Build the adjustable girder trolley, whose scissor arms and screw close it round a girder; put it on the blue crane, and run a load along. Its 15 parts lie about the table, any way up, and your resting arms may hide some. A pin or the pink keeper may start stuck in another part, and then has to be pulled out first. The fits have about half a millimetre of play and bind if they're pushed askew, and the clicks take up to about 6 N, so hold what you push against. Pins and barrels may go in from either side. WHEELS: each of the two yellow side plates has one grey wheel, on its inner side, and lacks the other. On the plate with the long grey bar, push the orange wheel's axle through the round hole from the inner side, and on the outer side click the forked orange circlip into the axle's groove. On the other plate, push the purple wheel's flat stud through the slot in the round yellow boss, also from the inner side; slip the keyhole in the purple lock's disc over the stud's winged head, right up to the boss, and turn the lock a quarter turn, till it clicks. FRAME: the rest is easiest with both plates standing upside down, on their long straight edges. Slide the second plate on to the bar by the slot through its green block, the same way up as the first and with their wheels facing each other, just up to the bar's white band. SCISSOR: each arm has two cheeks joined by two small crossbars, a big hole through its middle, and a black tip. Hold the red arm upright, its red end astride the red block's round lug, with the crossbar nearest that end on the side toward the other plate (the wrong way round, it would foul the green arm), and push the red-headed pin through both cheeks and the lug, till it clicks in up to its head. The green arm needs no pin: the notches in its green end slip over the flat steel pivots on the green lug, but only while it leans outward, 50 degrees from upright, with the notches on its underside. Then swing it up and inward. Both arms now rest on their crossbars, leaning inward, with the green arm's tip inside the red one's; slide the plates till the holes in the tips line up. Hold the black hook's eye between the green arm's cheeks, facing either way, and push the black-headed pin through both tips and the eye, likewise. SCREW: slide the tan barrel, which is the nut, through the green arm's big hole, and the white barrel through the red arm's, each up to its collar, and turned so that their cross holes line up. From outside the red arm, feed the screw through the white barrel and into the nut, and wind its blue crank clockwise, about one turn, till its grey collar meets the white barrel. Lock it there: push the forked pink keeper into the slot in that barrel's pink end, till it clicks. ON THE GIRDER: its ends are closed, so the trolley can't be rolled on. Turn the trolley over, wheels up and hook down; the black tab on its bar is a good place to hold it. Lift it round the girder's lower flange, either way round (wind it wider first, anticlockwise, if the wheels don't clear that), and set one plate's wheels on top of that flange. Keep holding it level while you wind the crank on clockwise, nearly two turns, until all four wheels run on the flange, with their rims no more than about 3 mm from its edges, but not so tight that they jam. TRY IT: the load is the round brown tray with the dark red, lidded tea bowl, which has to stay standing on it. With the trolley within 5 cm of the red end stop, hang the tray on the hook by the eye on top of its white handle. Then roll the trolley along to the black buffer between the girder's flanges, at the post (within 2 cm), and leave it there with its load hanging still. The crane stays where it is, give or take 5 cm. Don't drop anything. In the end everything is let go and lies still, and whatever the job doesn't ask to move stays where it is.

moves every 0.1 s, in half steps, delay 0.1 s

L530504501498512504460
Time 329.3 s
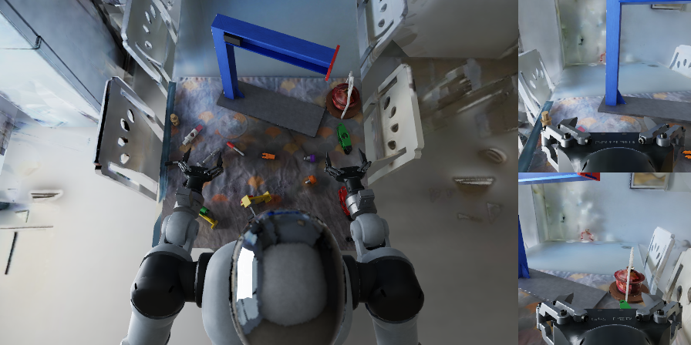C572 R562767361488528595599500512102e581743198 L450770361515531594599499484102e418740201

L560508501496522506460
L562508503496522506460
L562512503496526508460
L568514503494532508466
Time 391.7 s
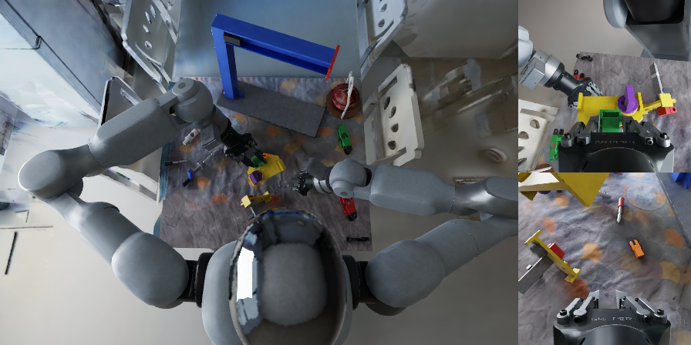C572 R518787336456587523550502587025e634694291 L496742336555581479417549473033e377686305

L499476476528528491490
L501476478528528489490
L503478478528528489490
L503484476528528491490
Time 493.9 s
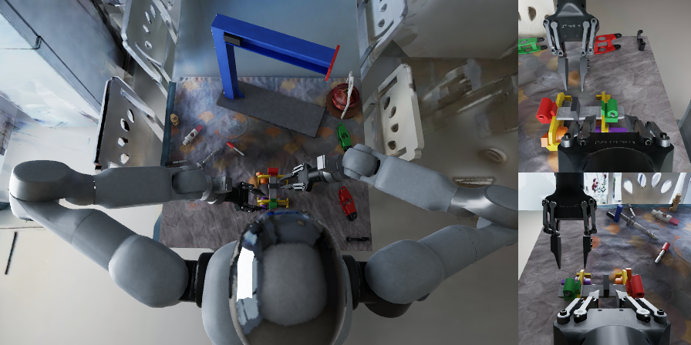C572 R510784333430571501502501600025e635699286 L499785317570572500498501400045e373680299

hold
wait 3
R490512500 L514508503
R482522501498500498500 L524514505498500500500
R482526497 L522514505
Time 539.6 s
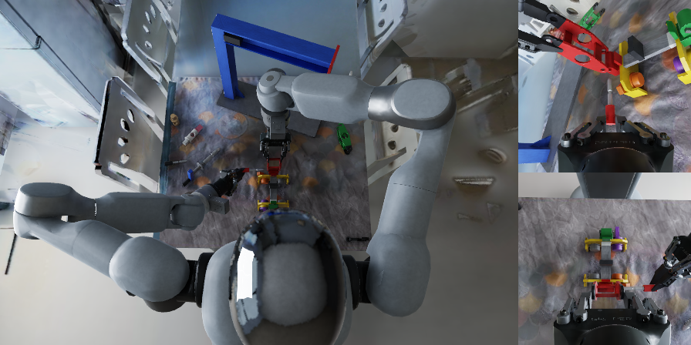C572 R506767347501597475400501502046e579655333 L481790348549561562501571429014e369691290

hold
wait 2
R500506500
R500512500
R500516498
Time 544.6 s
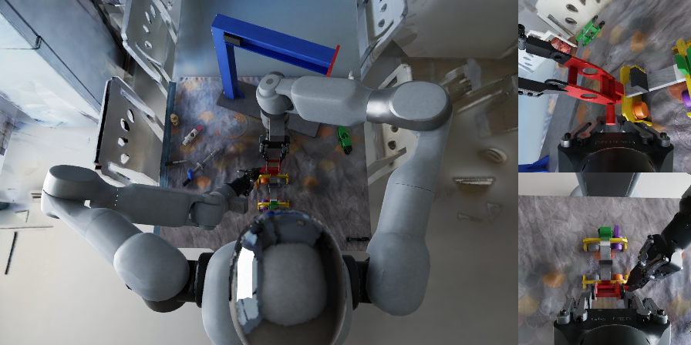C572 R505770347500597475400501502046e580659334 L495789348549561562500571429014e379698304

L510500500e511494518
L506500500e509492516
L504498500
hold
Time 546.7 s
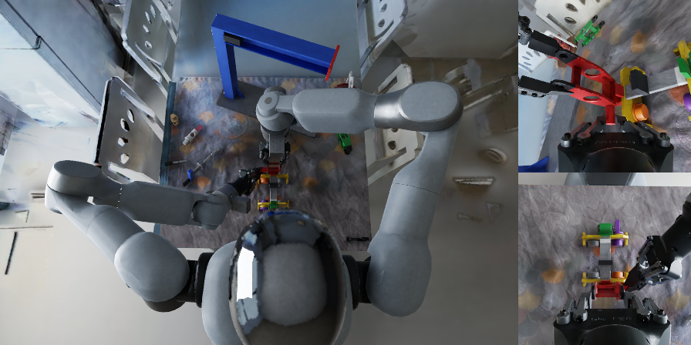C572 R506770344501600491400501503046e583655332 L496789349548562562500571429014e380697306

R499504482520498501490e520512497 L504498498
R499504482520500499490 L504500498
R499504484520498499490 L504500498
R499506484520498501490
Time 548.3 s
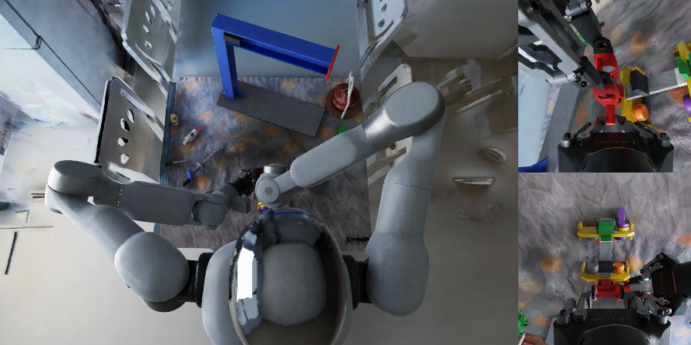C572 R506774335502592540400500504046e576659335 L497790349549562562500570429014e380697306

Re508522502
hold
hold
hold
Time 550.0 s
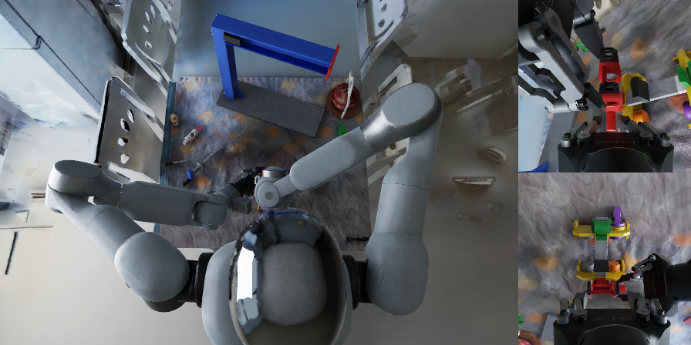C572 R504774335499591542400499502060e576661336 L499788348551561561501570429024e381697306

R514504499 L486510507
R514504501 L486510507
R515468485 L465486482
R515432469 L444462458
R507448480 L464474462
R508484496 L489496482
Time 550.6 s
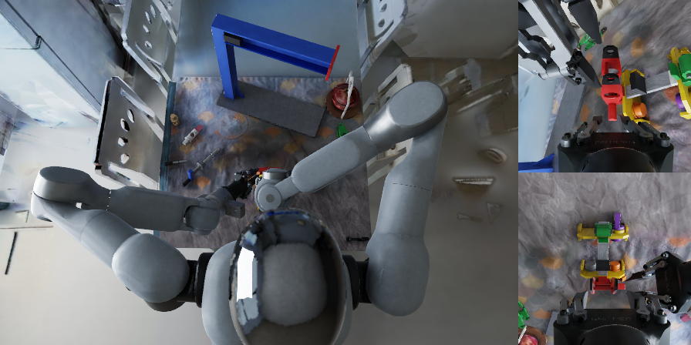C572 R504766331500591542400499502061e577657335 L493783344550561562501571430024e376693301

R514500501 L492506498
R514502501 L490508500
R514502501 L490508500
R514502501 L490508500
R514502501 L490508500
R514502501 L492506500
R510502500 L494504500
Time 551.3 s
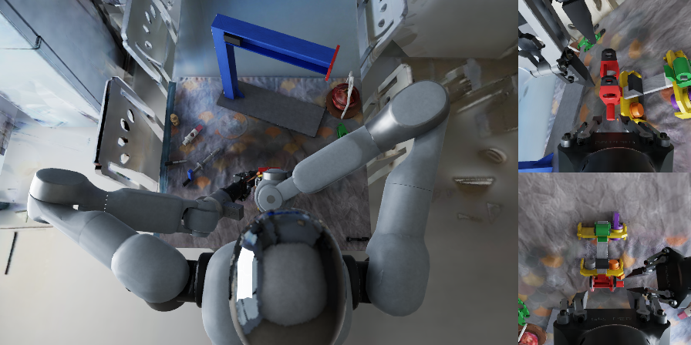C572 R504765331500591542400499502061e577656334 L493782342550561561501571429024e375692300

R506502500 L496504500
hold
hold
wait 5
R525504519498498500489
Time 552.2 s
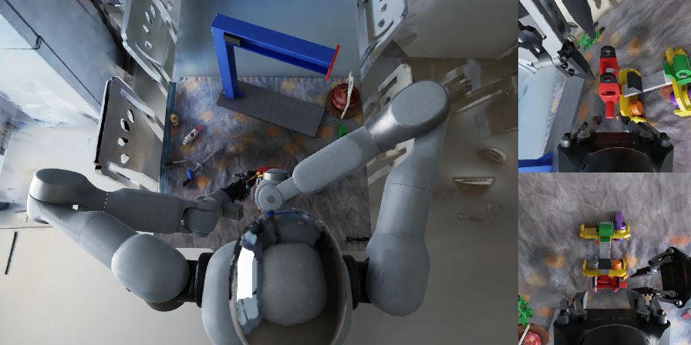C572 R505765331501591542400500502061e579656334 L492783342549562561500571429024e374692299

R548506536496496500489
R562506545498498500492
R560510543498496500500
R560512541496496500500
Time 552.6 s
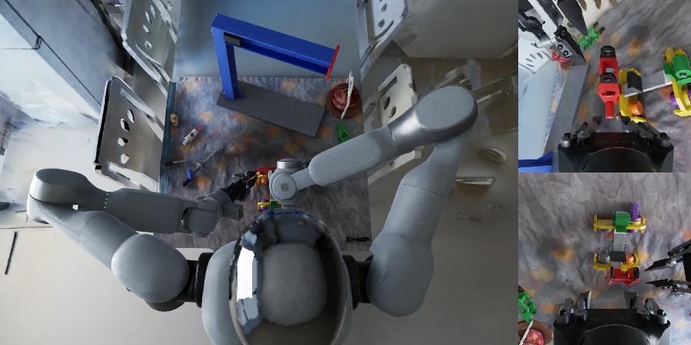C572 R514767338499592540400500499051e591655329 L492783342549562561500570429024e374692299

R560512543496498500500
R560514547498498500500
R560516545498496498500
R562516545496496498500
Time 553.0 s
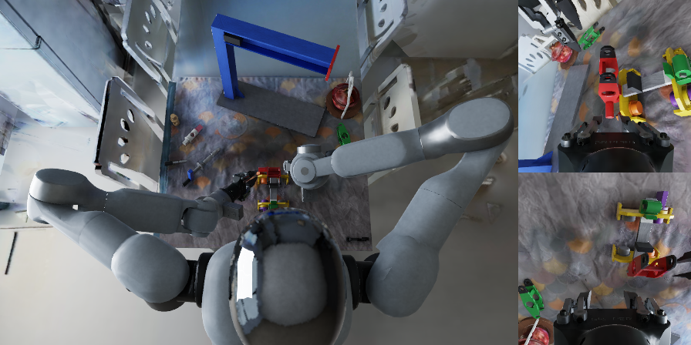C572 R526770346498593538400500495051e605655321 L492783342549562561500570429024e374692299

R560516545496496500500
R562518547496496500500
R562518545496496500500
R562518547498496498500
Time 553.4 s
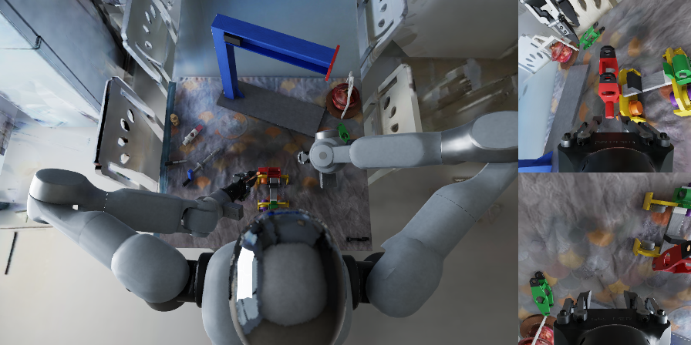C572 R537774354496594534401500489051e615655314 L492783342549562561500570429024e374692299

R560520547496496498500
R560522545496496500500e533520472
R562520547498498500500e531522475
R560526541496498500500
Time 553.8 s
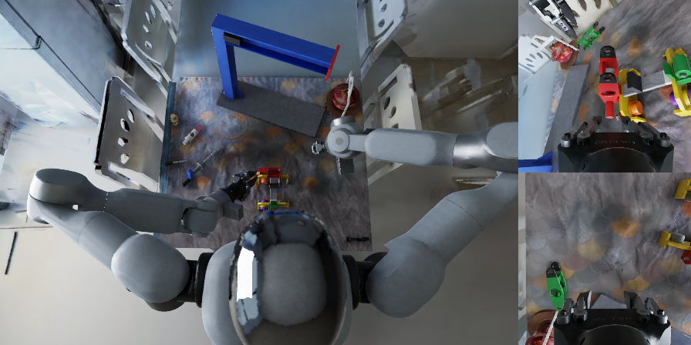C572 R549777363495595532401500485051e621657308 L492783342549562561500570429024e374692299

R560526543496496498500
R562528543496496498500
R560528543496498500500
R558526537496498500500
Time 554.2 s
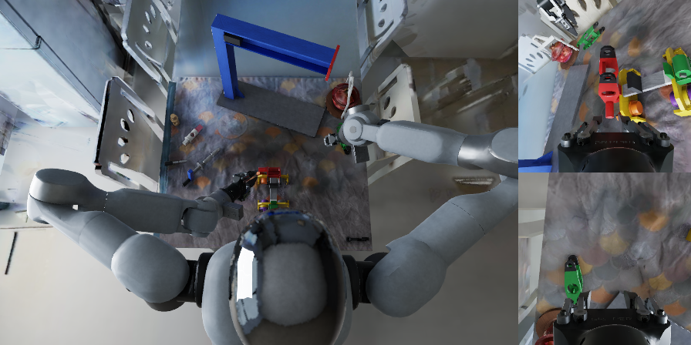C572 R560782371494596529402500480051e624659306 L492783342549562561500570429024e374692299

R541516526
R531516521
R527518519498498498500
R529518517
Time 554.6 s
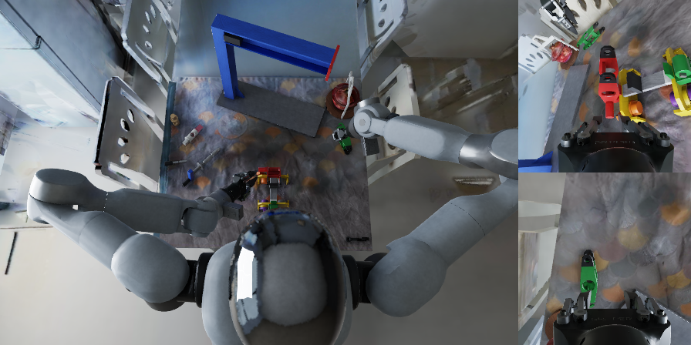C572 R567786377493596528402499479051e624661305 L492783342549562561500570429024e374692299

R523512515
R519510511e490488508
R516510507e486484511
R515506511500498500500
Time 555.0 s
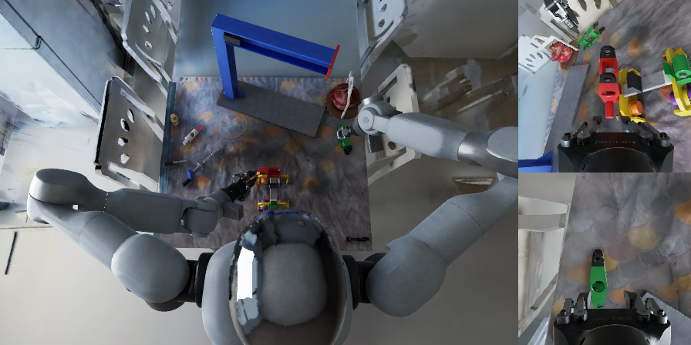C572 R571789379494596527402500479051e624661306 L492783342549562561500570429024e374692299

R515506511
R514506509
R512508505e488488511
R508506504e488488511
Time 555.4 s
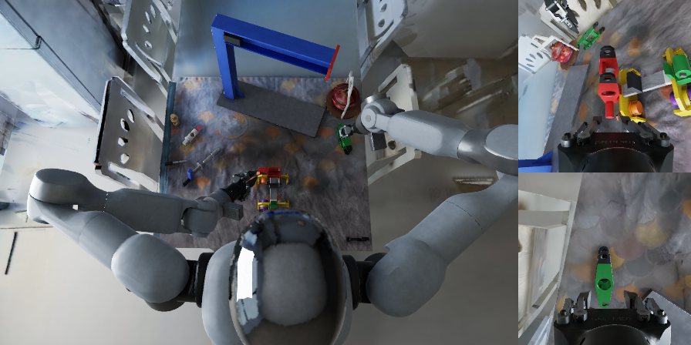C572 R573790381493596527402499478051e623660307 L492783342549562561500570429024e374692299

R506500504
hold
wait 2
R498520508
R497542514
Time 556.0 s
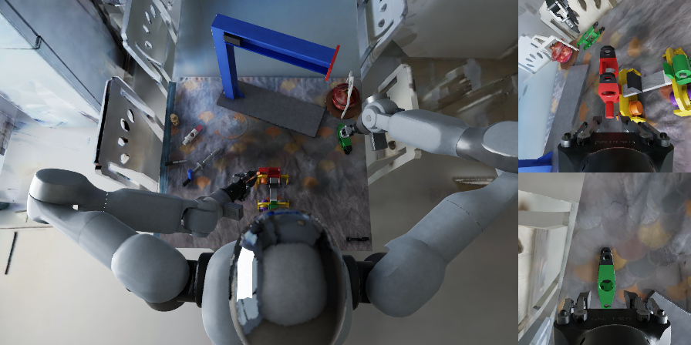C572 R574791382493596527402499478051e621659309 L492783342549562561500570429024e374692299

R496552510
R498546510
R498526508
R498512504e487500515
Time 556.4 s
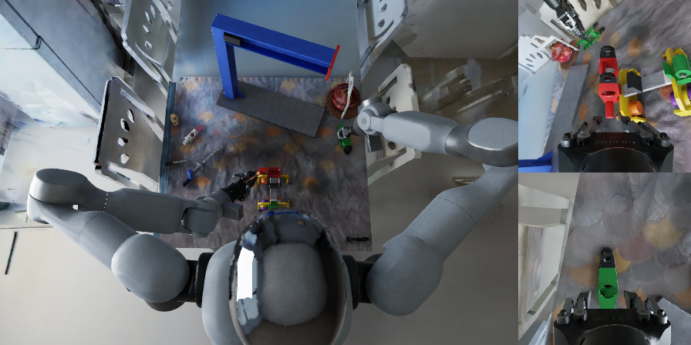C572 R574799384493596526402499478051e618663313 L492783342549562561500570429024e374692299

R496508504e487496513
R500506502498498498460
R502502502498500498460
R502502500500500500461
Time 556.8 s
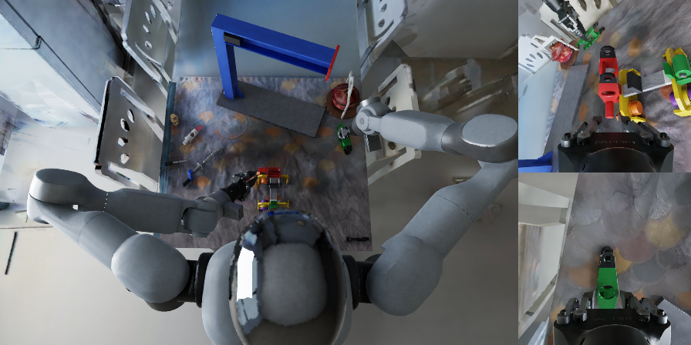C572 R573801385494596526403500478036e616663315 L492783342549562561500570429024e374692299

R502502500500500500467
R500502498500500500467
R500502498500500500467
R500472498
R500442498
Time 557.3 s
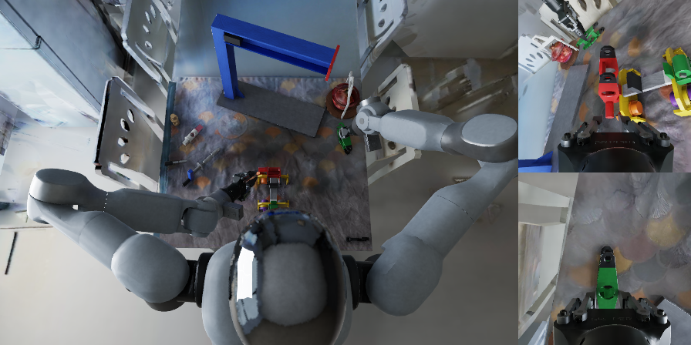C572 R574800384494596526403500478034e616662315 L492783342549562561500570429024e374692299

R498454502
R496484502
R498500496
hold
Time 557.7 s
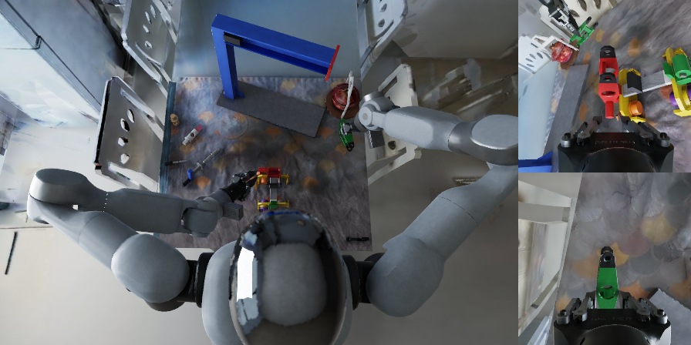C572 R573793385494596527403500478034e618659312 L492783342549562561500570429024e374692299

hold
R481494475498514500490
R464486452498528500490
R460488462500516502490
R462492464500518502490
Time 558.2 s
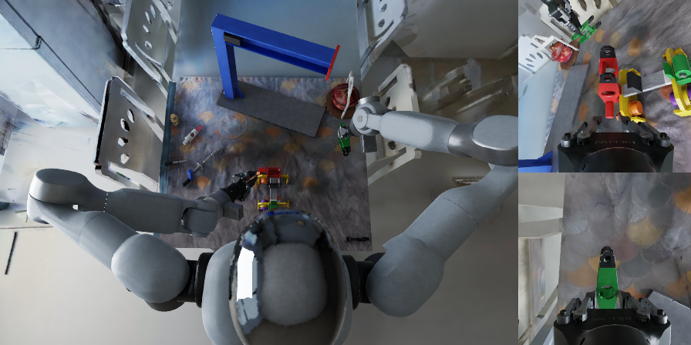C572 R570792379497596526401500489034e618658312 L492783342549562561500570429024e374692299

R466494459500532500490
R454498452500532500490
R454504450500530500490
R456508450498530502490
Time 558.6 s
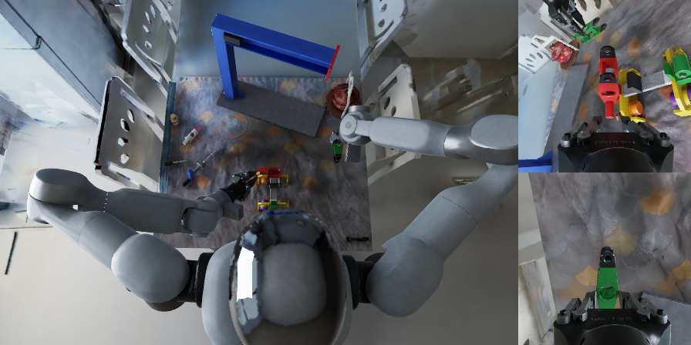C572 R565791373503596527400500510034e617658313 L492783342549562561500570429024e374692299

R456508450498532502490
R456510454498532500490
R458512456498526500490e485534521
R471510469500516500490e493530512
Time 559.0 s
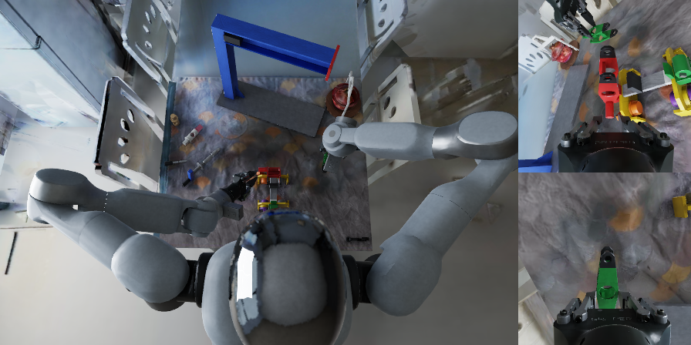C572 R556792363510596525407500537034e613662317 L492783342549562561500570429024e374692299

R475512471498512502490
R477512475498512502490
R479512479500510500490
R483510483500508500490
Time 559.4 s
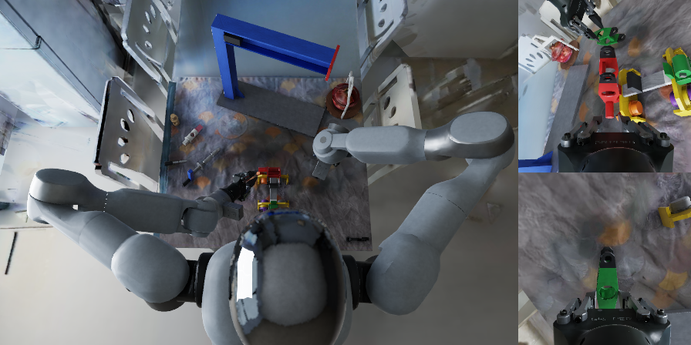C572 R552794358512596524411500546034e612666320 L492783342549562561500570429024e374692299

R485508485
R489506486500504500490
R489506486500506500490
R487506487498506500490
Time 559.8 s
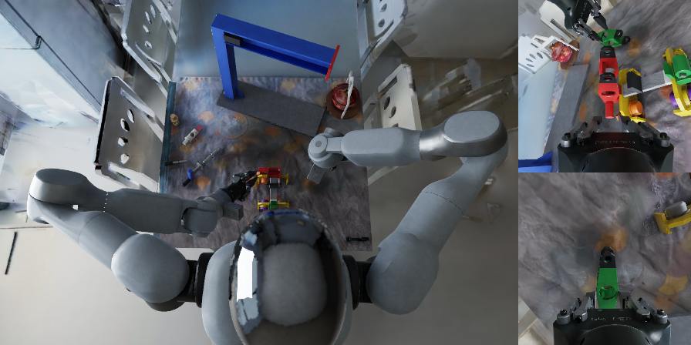C572 R550796355514596523414500550034e610668321 L492783342549562561500570429024e374692299

R487506489498506500490
R492504494
R496502500
hold
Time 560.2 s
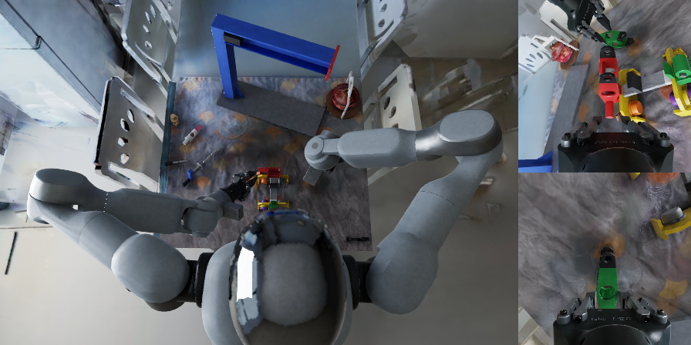C572 R549797353514596522415501553034e608670322 L492783342549562561500570429024e374692299

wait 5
R500506498
R500512498
R500512500502498502490
R502514500
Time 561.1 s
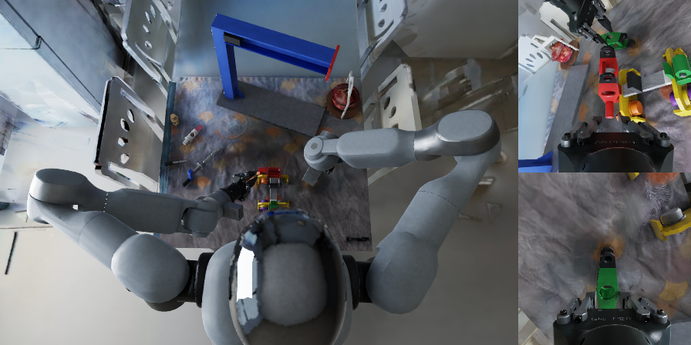C572 R548798353514596522415500553034e608671323 L492783342549562561500570429024e374692299

R504516498
R502514498
R502506500
hold
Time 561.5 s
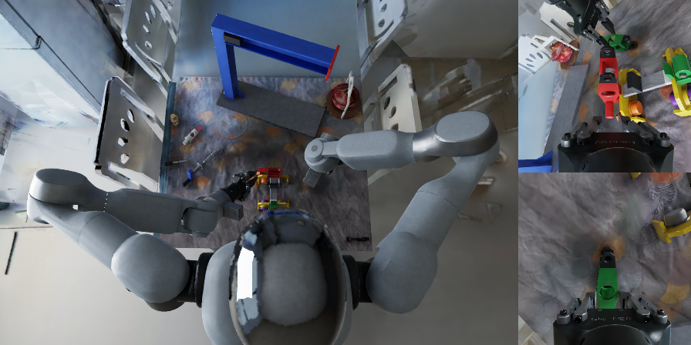C572 R548800353513596523415499552034e608672323 L492783342549562561500570429024e374692299

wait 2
R502502500500500500517
R502502500500500500517
R502500500500500500514
R502500500500500500505
